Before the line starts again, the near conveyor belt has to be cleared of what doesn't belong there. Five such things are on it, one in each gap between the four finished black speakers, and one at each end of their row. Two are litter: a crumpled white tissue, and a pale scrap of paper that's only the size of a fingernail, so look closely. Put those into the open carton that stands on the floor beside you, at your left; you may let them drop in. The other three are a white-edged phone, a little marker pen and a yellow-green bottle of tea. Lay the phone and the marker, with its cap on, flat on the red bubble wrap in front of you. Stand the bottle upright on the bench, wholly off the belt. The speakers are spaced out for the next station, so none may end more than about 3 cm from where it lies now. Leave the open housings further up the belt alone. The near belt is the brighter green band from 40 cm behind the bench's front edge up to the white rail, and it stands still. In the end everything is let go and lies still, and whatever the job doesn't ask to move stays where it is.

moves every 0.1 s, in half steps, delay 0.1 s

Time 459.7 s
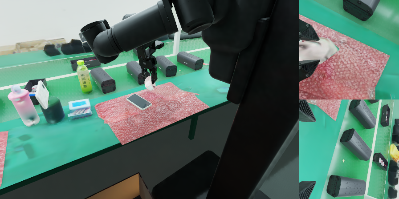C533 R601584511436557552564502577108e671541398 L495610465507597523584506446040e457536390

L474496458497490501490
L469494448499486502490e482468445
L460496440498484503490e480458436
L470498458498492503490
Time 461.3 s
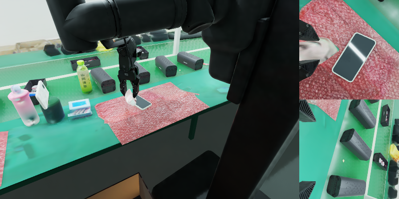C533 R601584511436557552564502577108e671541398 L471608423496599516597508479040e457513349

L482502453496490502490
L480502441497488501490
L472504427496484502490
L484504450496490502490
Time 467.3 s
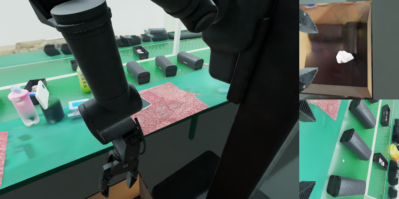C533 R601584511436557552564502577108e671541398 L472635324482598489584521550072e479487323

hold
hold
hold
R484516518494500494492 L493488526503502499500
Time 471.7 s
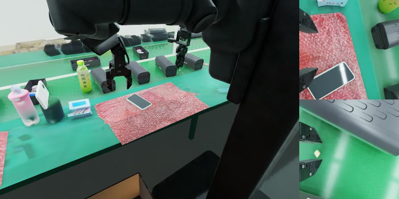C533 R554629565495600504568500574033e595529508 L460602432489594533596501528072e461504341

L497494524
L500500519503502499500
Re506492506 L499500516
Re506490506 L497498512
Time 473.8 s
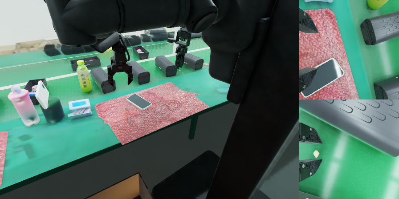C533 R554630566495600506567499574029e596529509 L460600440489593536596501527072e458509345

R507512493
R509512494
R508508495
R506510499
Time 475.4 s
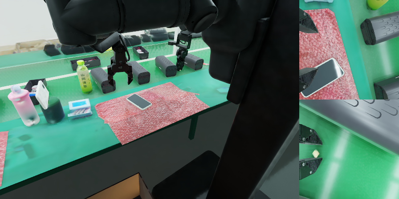C533 R555634565495600505567499574028e596531508 L460600440489593536596501527072e458509345

R502500501500500500473
R503502499500500500482
R503502499500500500484
R503502499500500500484
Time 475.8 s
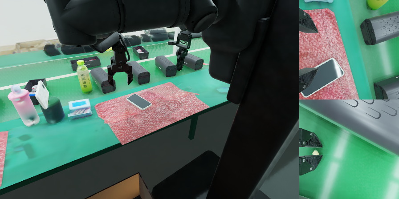C533 R555634565495600505567499574017e596531508 L460600440489593536596501527072e458509345

R501502498500500500484
hold
hold
hold
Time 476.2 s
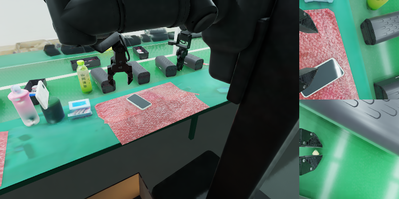C533 R555634565495600506567499574017e599531509 L460600440489593536596501527072e458509345

hold
R508472486
R515444472498502499490
R516450458
R513472440
R522488429
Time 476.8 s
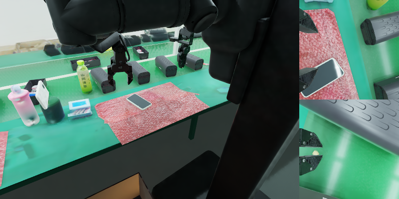C533 R558625558497600506568498573017e609532510 L460600440489593536596501527072e458509345

R514494455e558512498
R512498453e554502500
R519492446
R520496430
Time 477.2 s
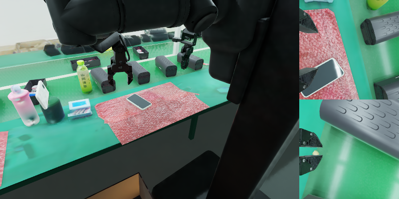C533 R562623545496600505568499573017e623537509 L460600440489593536596501527072e458509345

R514500450
R499500452
R485494441e524502496
R480496426e520506494
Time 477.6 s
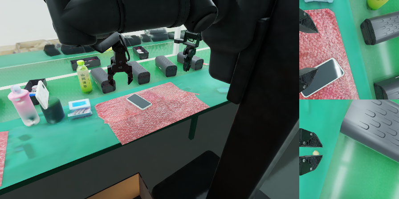C533 R561623533495600505568500573017e630540507 L460600440489593536596501527072e458509345

R491498454
R475500457
R459498452
R446498439
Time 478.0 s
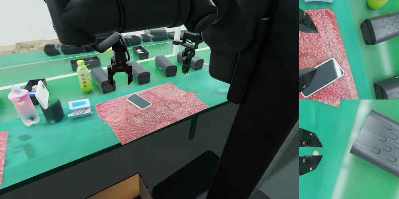C533 R557622524496600505568499573017e631542506 L460600440489593536596501527072e458509345

R464498459
R461498460
R453498455e472498504
R441496440e464496506
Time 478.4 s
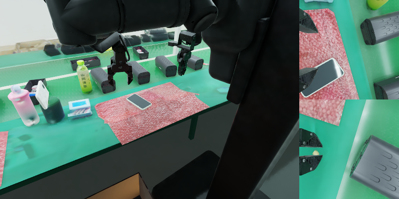C533 R548623515496600505569500573017e626544505 L460600440489593536596501527072e458509345

R463494465
R461494464
R452494456
R440494442e454496502
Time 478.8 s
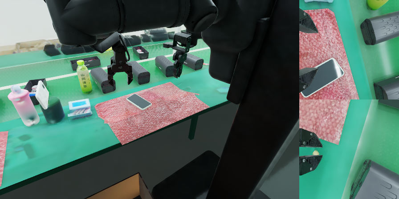C533 R540622507496600505568499573017e620544506 L460600440489593536596501527072e458509345

R460496461e469482509
R465502469
R460510466
R460512459
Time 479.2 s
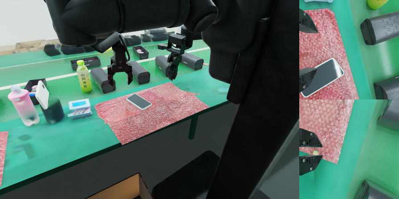C533 R531623499495600505568500573017e613544505 L460600440489593536596501527072e458509345

R469512469e469492500
R479508480e477482507
R490508494
R493516496
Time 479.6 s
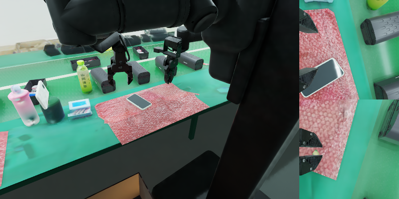C533 R527626494495600505568500574017e607544505 L460600440489593536596501527072e458509345

R495518497
R496516495e492490505
R498512496e493486507
R497508501
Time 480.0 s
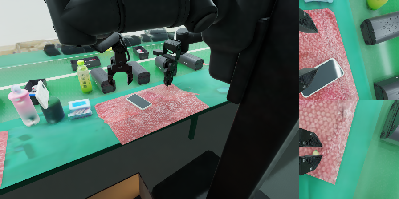C533 R527629494496600505568500573017e606543505 L460600440489593536596501527072e458509345

R496508500
R494508499
R497508498
R498504496499500502516
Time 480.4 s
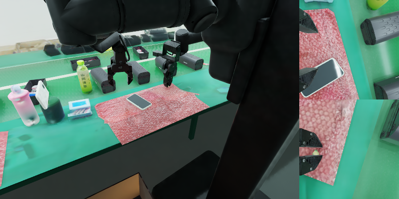C533 R526631494495600505568499574017e605543505 L460600440489593536596501527072e458509345

R499502497500500500516
R498500499500500500514e497492505
R498498499500500500506e497490505
R497496501
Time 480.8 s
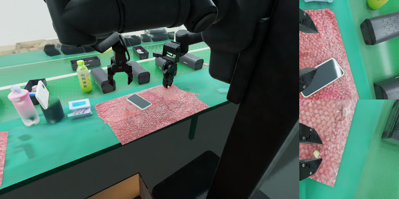C533 R526632494496600505568499573032e605543505 L460600440489593536596501527072e458509345

R497496498
R498498499
R499498497
hold
hold
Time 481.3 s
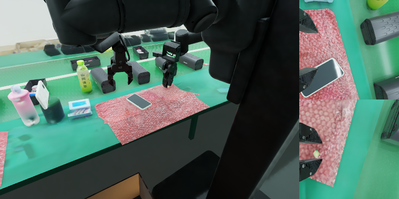C533 R526631493495600505568500574032e605542505 L460600440489593536596501527072e458511346

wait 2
R503472502502502504500 L522506518498504499500
R509442505506506506500 L546514536494506499500
R505454508506504506500 L538510530
R522466514506504506500 L535508531497504498492
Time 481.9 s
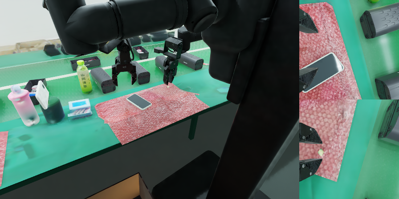C533 R527624494493599507569500572032e610540507 L466602445491594533597500524072e457518352

R545464523509506505500 L544512536493504500492
R553458528510508506500e568468519 L561516547495508497494
R531476514505504503500e539468517 L534510528497504498500
R537482520505502503500 L534510525496504500494
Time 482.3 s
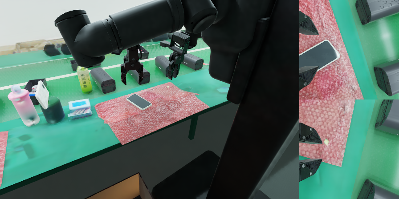C533 R534617498490599513572499569032e621536509 L475604452493595530598501521064e456528362

R553482528507506507500 L546514536493506500494
R568480535509508505500 L562516545490508496495
R542490516 L534510528495504497500
R538488519504504505500 L533510527497504498494e510528541
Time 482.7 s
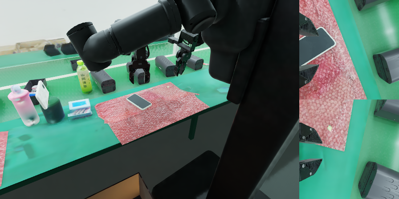C533 R544614502487598517575498567032e633532510 L483607459494597526598501517059e457536374

R553482525507506507500 L543514533493504500495
R569480533509508505500 L563518543492506498500
R542490516 L535510526496504500500
R542488519505504503500 L534510525496504500494
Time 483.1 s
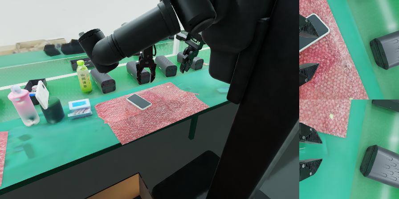C533 R554611507484596522577498564032e645528508 L492609466495598522599502514054e459541386

R553482525506506506500e562468484 L544514536494504499494e507494565
R566480534507508504500 L560518544492506498500e510490579
R541488521506504501500 L526508526494504501500
R541488521505504503500 L529510525496504500494
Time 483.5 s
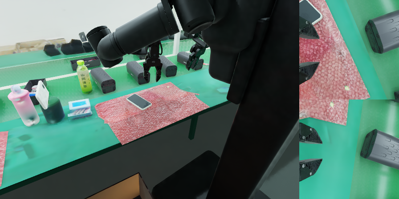C533 R564607512482595527579498561032e656522504 L501611473497598517599501511049e462541398

R555482525506504506500 L542514535493506500494
R571480534509508505500 L559516541491508499500e524486583
R542488519506504501500 L532510524494504499500e507472554
R543488517506504501500 L525508527494504501494
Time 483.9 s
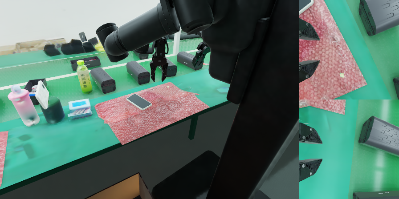C533 R574604516479593531581499558032e667516498 L510614479499599513600500507043e466541410

R554482524507506504500 L541514537493504500495
R569480533509508505500 L558516543491506499500
R541488521505504503500 L529512525494504501500e520476548
R543490517503506502500 L526514523496504500494e519472545
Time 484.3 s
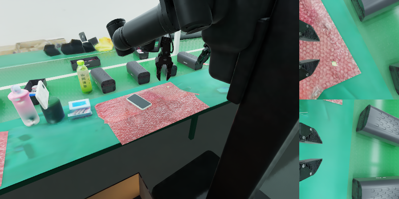C533 R583601521477590536583499555032e675510491 L519617486500600508600500505039e472539421

R547486519505504503500 L525518527494504501494
R554486524506506501500 L535520526494506501495
R542490516505504503500 L527518521494504501500
R530492512 L518512516e523486531
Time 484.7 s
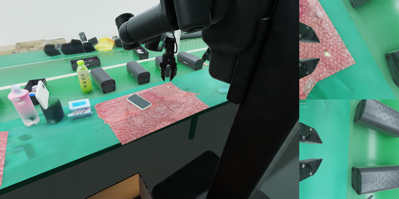C533 R591598525475588540585500553032e681505485 L525620491500600504600500501033e477536429

R527494510503504499500 L509516508496502500500e515486521
R523494509 L500518504
R518496509502502501500 L499520502
R516496508 L503516499497502501500
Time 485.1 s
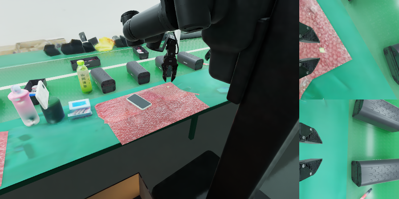C533 R595597526475588541585500552032e683502481 L526623493500600503600500501033e481535433

R515496507502502501500e504482490 L502516497
R515496507e502482492 L503514499
R514500504 L502514497498502499500
R514498504503500499500 L505514496
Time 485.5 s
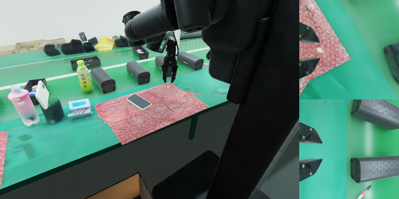C533 R597596527474587542586501551032e684500479 L527625494500600502600500499033e483536434

R513498506 L501512498
R509500501 L502508497
R504500500 L500506496
L500504496
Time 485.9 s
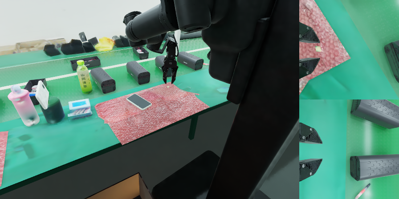C533 R599596528474587543586500551032e685499478 L527626494500600502600500499033e483536435

L500504496
L500504496
L500504496
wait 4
L500504500497500501495
L498508499497500501495
L497510501
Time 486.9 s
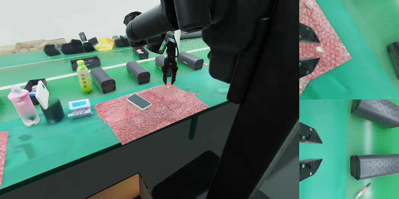C533 R599596528475587543586500551032e685499478 L527627493500600500600500499029e484536435

L496510500
L497510501
L497510501
L498510499
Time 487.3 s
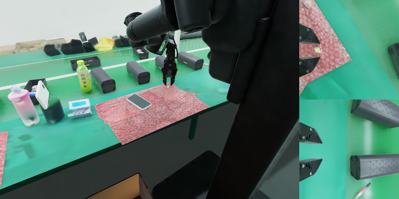C533 R599596528475587543586500551032e685499478 L526629493500600500600500499028e485537435

L500512500
L500508500
L500504500
L500504500
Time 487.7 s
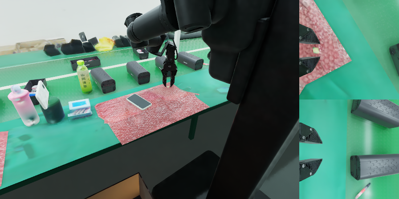C533 R599596528475587543586500551032e685499478 L526631493500600500600500499028e485538435

L500506500
L502506501
L502506501
L500506500
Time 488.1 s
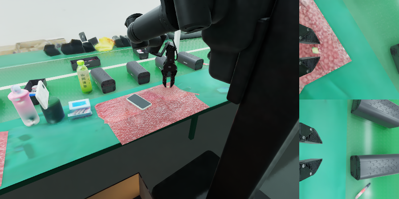C533 R599596528475587543586500551032e685499478 L526632493500600500600500499028e485538435

L499508502
L499508502
L500500500
hold
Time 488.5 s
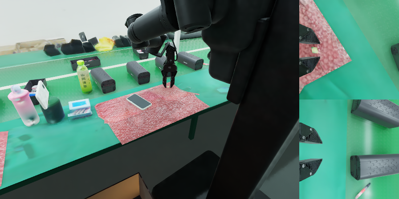C533 R599596528475587543586500551032e685499478 L526632493500600500600500498028e486538435

hold
hold
L500502500500500500472
L500502500500500500472
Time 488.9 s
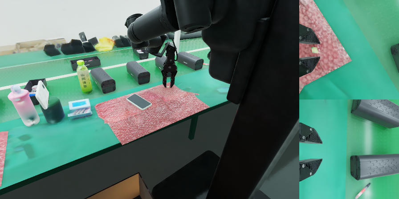C533 R599596528475587543586500551032e685499478 L526632493500600500600500499019e485538435

L501502498500500500482
L501502498498500499489
L501502498498500499489
L501502498500500500489
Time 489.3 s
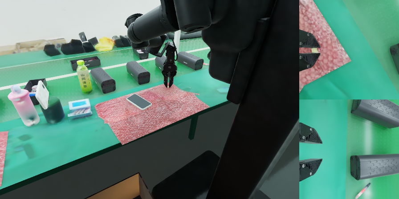C533 R599596528475587543586500551032e685499478 L526632493500600500600500499012e485538435

hold
hold
hold
hold
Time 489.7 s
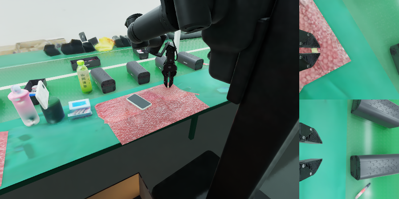C533 R599596528475587543586500551032e685499478 L526632493500600500600500499012e484537434

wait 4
L498470496
L497438493499496502490
L478414482501492503490
L463410461502490504490
L453442450502492504490
